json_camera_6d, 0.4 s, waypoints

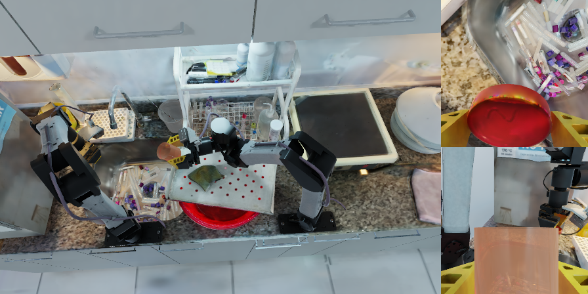R -159 21 829, -97 21 -9, -23 -89 39, 50. L -493 27 974, 0 43 91, 88 43 -21, 58. Camera 967, -2 -48 -88
{"right": {"position": [-0.159, 0.021, 0.829], "rotation": [-0.004, -0.404, -0.915, -0.228, -0.890, 0.394], "gripper": 0.050}, "left": {"position": [-0.493, 0.027, 0.974], "rotation": [0.482, -0.794, 0.370, 0.876, 0.435, -0.209], "gripper": 0.058}}

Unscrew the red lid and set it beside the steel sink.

{"right": {"position": [-0.159, 0.021, 0.829], "rotation": [-0.005, -0.405, -0.914, -0.227, -0.890, 0.395], "gripper": 0.030}, "left": {"position": [-0.544, 0.045, 1.028], "rotation": [0.865, -0.388, 0.319, 0.497, 0.755, -0.428], "gripper": 0.040}}
